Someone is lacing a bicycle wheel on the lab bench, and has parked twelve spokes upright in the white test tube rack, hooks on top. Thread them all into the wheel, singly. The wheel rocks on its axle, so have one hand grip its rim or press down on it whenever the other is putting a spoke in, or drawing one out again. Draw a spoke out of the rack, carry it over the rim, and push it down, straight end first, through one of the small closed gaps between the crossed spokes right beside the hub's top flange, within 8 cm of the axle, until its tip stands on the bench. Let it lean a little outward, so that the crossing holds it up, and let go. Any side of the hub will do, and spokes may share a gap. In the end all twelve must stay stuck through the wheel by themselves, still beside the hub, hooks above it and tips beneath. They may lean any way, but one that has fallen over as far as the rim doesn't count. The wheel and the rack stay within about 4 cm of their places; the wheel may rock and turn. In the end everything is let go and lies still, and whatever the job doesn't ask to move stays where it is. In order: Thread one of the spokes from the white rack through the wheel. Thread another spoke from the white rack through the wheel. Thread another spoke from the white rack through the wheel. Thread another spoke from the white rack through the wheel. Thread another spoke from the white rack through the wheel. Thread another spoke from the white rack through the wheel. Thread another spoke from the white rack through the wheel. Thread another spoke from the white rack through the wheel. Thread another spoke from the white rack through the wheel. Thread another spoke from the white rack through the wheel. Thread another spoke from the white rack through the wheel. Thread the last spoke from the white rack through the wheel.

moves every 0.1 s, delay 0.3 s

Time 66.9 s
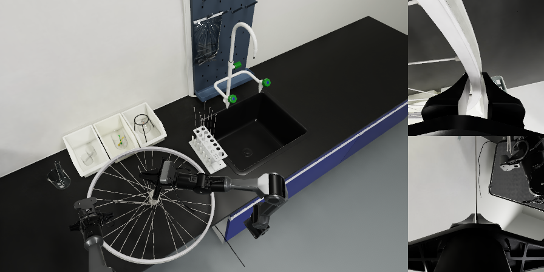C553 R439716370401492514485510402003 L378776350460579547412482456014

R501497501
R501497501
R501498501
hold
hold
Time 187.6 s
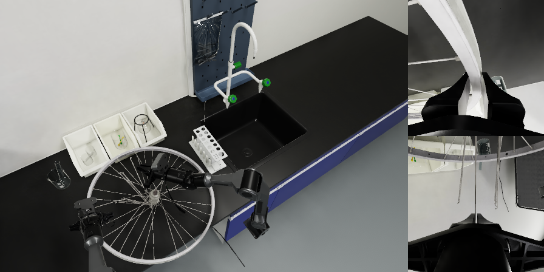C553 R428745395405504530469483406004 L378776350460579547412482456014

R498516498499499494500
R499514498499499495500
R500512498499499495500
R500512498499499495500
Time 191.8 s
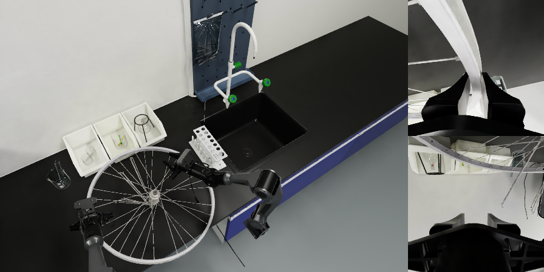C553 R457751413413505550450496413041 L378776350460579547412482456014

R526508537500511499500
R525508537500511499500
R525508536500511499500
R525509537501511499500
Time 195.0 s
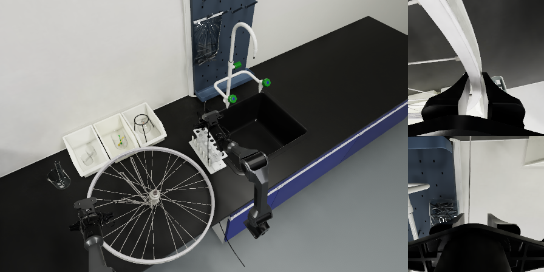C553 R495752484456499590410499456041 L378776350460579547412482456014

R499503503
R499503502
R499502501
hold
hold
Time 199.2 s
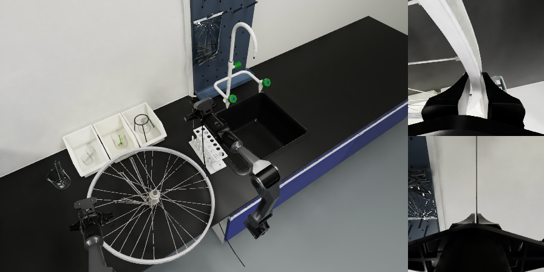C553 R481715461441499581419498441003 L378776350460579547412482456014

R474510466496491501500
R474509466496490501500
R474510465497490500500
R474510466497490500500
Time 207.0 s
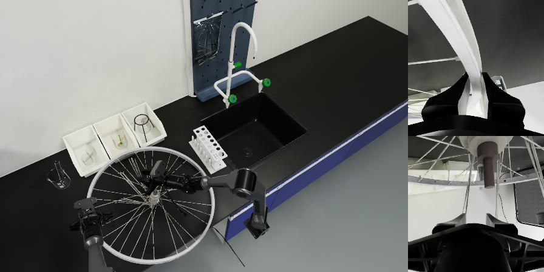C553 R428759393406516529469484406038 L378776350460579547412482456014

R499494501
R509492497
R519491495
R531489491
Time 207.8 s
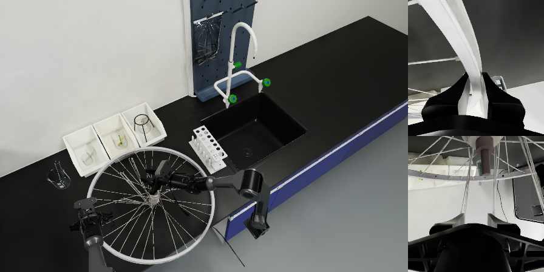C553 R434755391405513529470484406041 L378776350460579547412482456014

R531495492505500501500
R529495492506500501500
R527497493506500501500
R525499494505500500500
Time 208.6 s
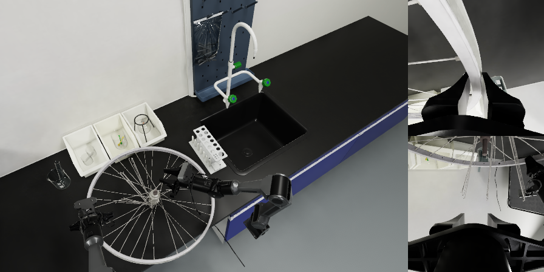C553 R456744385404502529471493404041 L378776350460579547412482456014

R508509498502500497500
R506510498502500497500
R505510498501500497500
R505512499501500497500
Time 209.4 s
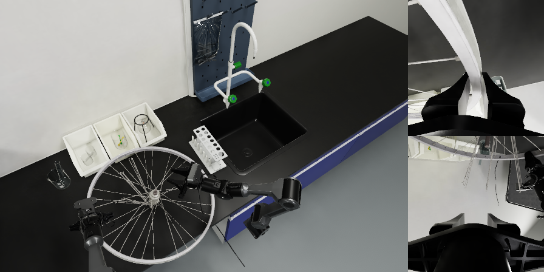C553 R463740383404496529471498404041 L378776350460579547412482456014

R497516501499500495500
R496516501499500495500
R496516501499500496500
R497515501499500496500
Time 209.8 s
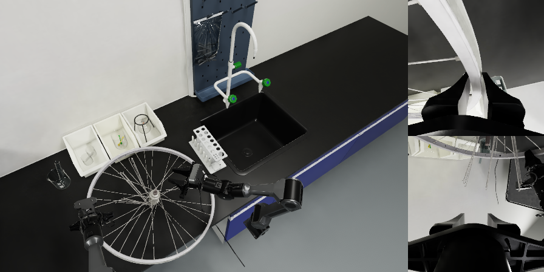C553 R464739383404495529471499404041 L378776350460579547412482456014

R497512501499500496500
R498507501
R498504500
R499502500
hold
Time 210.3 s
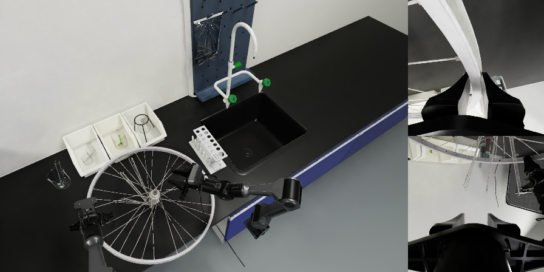C553 R464742383404498529471499404041 L378776350460579547412482456014

hold
hold
hold
hold
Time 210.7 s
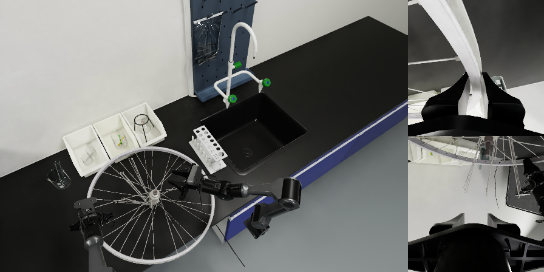C553 R464743383404500529471499404041 L378776350460579547412482456014

L500500500500500500534
L500500500500500500534
L502500501500500500521
L504500502
L504500502
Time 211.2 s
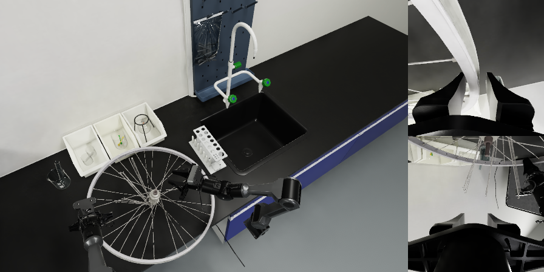C553 R464743383404500529471499404041 L377776350460579547413482455035

L503500502
L503500502
L504489500
L506478499
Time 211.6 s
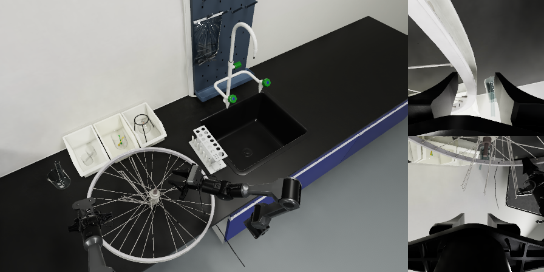C553 R464743383404500529471499404041 L377776349459579546413482454047

L505467497500500499500
L503462495
L496463491
L490464488
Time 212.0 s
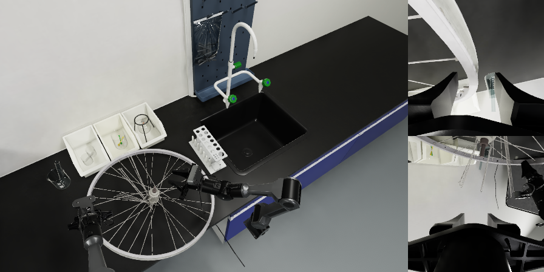C553 R464743383404500529471499404041 L377771350458578547413481455047

L491478490
L496491494
L500500497
L501503499
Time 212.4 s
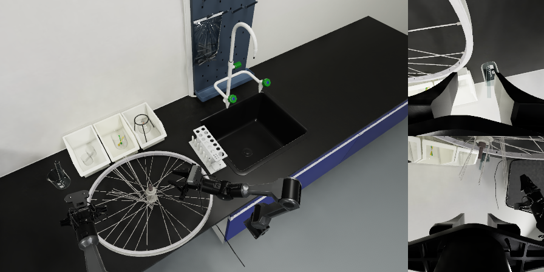C553 R464743383404500529471499404041 L376758349459578548413482455047

L501502499
L501502499
L501502500
hold
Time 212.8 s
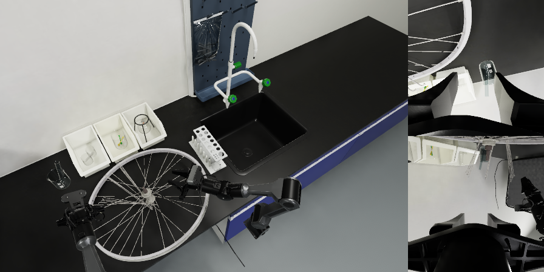C553 R464743383404500529471499404041 L375756348459578547413481455047

hold
hold
hold
hold
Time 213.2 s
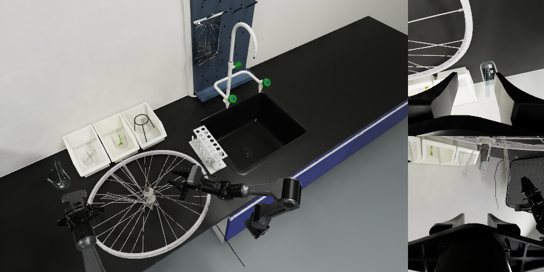C553 R464743383404500529471499404041 L375757348460578547412482455047

hold
hold
hold
hold
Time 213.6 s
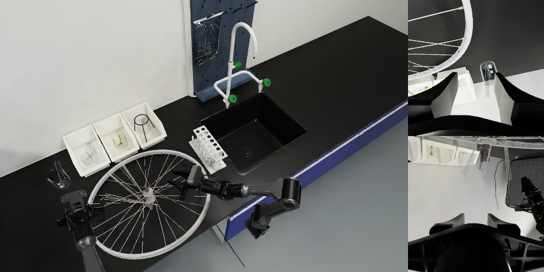C553 R464743383404500529471499404041 L375757348460578547412482455047

hold
hold
hold
hold
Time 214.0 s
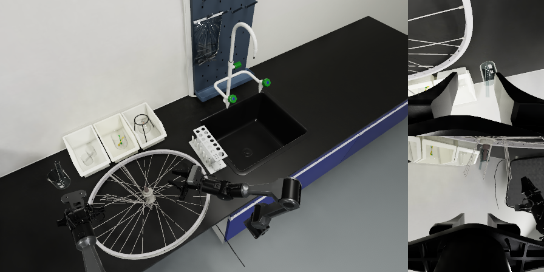C553 R464743383404500529471499404041 L375757348460578547412482455047

hold
hold
hold
hold
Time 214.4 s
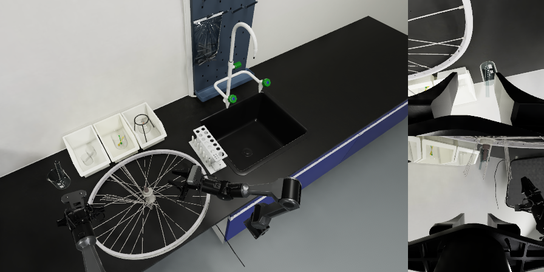C553 R464743383404500529471499404041 L375757348460578547412482455047

done
